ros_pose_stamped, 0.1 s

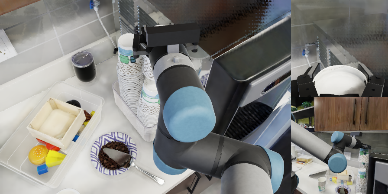R 524 -302 458, 86 -43 -25, -45 -89 0, 52. Camera 145 -5 895, 46 -32 -83, -57 -82 0
pose: {position: {x: 0.5237, y: -0.3018, z: 0.4582}, orientation: {x: 0.771, y: -0.182, z: 0.594, w: 0.141}}
gripper: {position: 0.0523}

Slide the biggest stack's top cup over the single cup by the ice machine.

pose: {position: {x: 0.5010, y: -0.3030, z: 0.4484}, orientation: {x: 0.771, y: -0.183, z: 0.593, w: 0.142}}
gripper: {position: 0.0521}
